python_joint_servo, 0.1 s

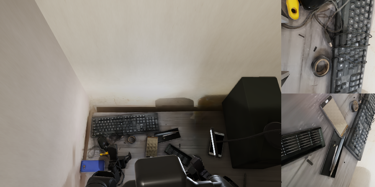R joints 62 -34 -1 -136 -9 17 10, 182 -198 57, 61 43 -67, 57 -82 0, 107. L joints 40 7 -2 -142 24 59 14, 256 162 41, 59 -16 -79, -2 -98 18, 79. Camera 8 44 1336, 44 -2 -90, -7 -100 -2
right.servo_j([1.088, -0.598, -0.026, -2.366, -0.161, 0.296, 0.167])
right.gripper.move(0.107)
left.servo_j([0.695, 0.130, -0.042, -2.475, 0.425, 1.030, 0.249])
left.gripper.move(0.079)

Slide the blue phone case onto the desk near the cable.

left.servo_j([0.832, 0.130, 0.081, -2.559, 0.301, 1.030, 0.074])
left.gripper.move(0.080)
